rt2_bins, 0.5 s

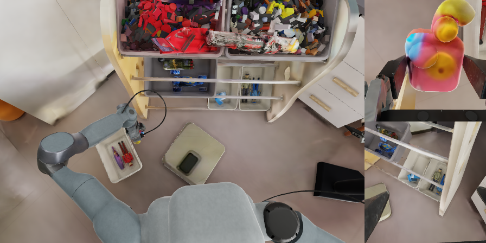R 295 -578 689, 72 37 -59, 47 -88 1, 101. L 446 275 173, 0 0 -100, -28 96 0, 63. Camera 102 48 1452, 29 -3 -96, -9 -100 0

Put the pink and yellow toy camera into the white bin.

0 128 128 128 128 128 128 0 97 176 136 128 128 140 199
